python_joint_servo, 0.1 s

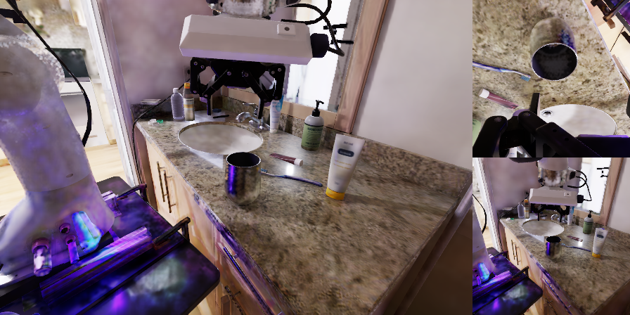R joints -17 -39 -38 -150 1 115 -90, 260 -244 222, 25 30 -92, -67 74 5, 88. Camera -20 -506 325, 66 60 -45, 68 -73 2
arm.servo_j([-0.289, -0.673, -0.658, -2.618, 0.018, 2.002, -1.564])
arm.gripper.move(0.088)

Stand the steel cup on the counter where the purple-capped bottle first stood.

arm.servo_j([-0.314, -0.680, -0.630, -2.617, -0.015, 1.973, -1.533])
arm.gripper.move(0.089)
